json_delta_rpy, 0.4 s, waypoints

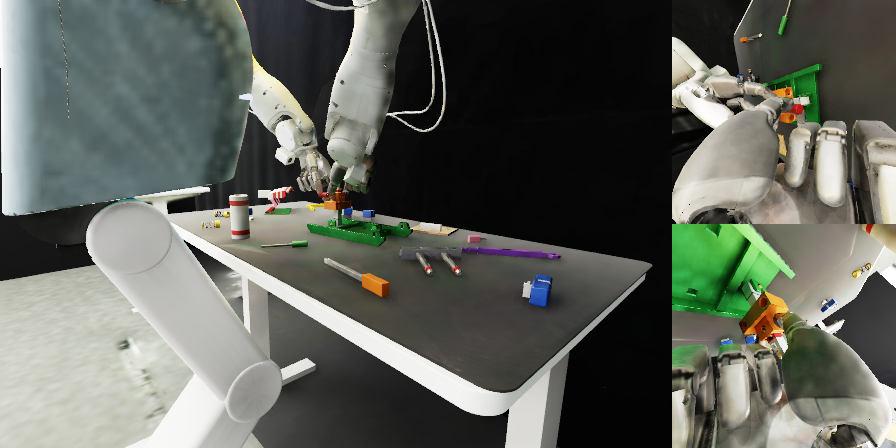R 460 21 94, -6 50 -86, -99 -11 0, 25, tips -36 -79 201, -33 -110 201, -18 -75 101, 2 -78 93, 20 -85 82. L 451 77 95, -52 -60 -61, 66 17 -73, 10, tips -41 91 191, -42 110 193, -21 77 100, 0 79 94, 18 86 83. Camera -139 -683 200, 63 75 -19, 77 -64 0

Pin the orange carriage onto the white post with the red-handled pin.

{"right": {"position": {"x": 0.4, "y": -0.1, "z": -0.9}, "rotation": {"roll": 0.3, "pitch": -0.2, "yaw": 0.0}, "grip": 0.00, "index": {"index_x": 0.1, "index_y": 0.3, "index_z": -0.1}, "ring": {"ring_x": 0.1, "ring_y": 0.1, "ring_z": 0.1}}, "left": {"position": {"x": 0.7, "y": -6.2, "z": 0.0}, "grip": 0.00, "thumb": {"thumb_x": 0.0, "thumb_y": -0.3, "thumb_z": 0.2}, "index": {"index_x": 0.1, "index_y": -0.3, "index_z": -0.2}}}
